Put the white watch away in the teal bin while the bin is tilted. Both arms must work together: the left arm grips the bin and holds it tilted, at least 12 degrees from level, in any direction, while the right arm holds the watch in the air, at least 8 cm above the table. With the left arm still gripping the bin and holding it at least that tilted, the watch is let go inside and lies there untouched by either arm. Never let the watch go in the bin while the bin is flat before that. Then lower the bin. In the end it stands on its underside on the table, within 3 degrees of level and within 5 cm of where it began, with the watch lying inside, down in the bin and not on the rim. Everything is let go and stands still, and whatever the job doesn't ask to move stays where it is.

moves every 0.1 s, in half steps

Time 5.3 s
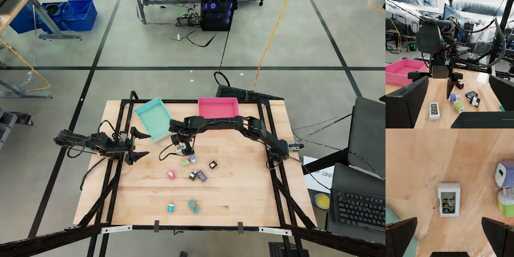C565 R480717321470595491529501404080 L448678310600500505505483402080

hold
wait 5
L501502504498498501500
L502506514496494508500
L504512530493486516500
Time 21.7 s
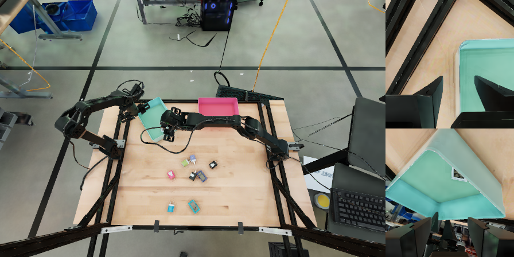C565 R457701347440572536477528407043 L413718369496599515584495555040

L500470500
L500468500
L500470497
L502470499
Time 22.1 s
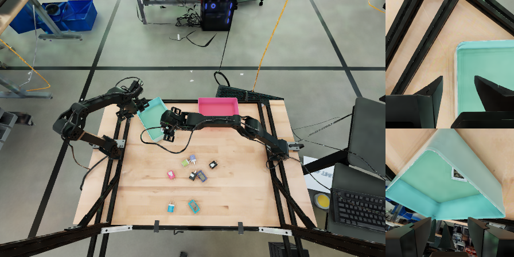C565 R457701347440572536477528407043 L413713369496599515584495555040

L500470500
L500470500
L500482500
L502492499
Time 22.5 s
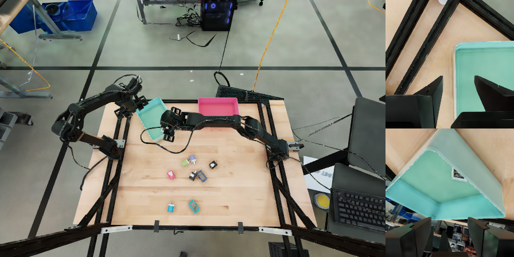C565 R457701347440572536477528407043 L413708369496599515584495555040

hold
hold
hold
hold
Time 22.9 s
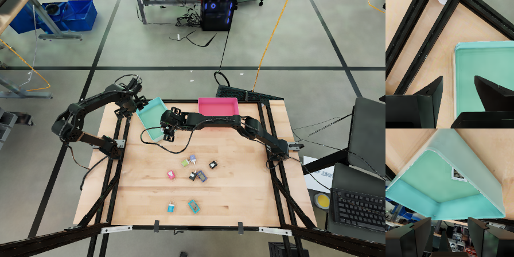C565 R457701347440572536477528407043 L413708369496599515584495555040

hold
hold
hold
hold
